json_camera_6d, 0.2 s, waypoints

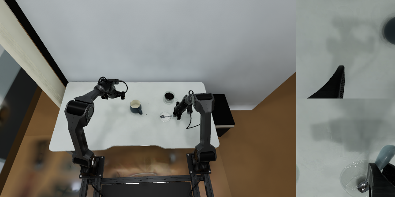R 205 126 1233, -24 53 81, -6 83 -56, 12. L -224 -4 1086, 0 33 94, 100 4 -2, 99. Camera 1154, 1 -54 -84
{"right": {"position": [0.205, 0.126, 1.233], "rotation": [0.970, 0.177, 0.169, -0.055, 0.830, -0.555], "gripper": 0.012}, "left": {"position": [-0.224, -0.004, 1.086], "rotation": [0.042, -0.943, 0.331, 0.999, 0.038, -0.019], "gripper": 0.099}}

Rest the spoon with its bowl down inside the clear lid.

{"right": {"position": [0.206, 0.124, 1.236], "rotation": [0.968, 0.193, 0.161, -0.075, 0.833, -0.548], "gripper": 0.000}, "left": {"position": [-0.238, -0.003, 1.074], "rotation": [0.053, -0.939, 0.340, 0.999, 0.047, -0.026], "gripper": 0.100}}
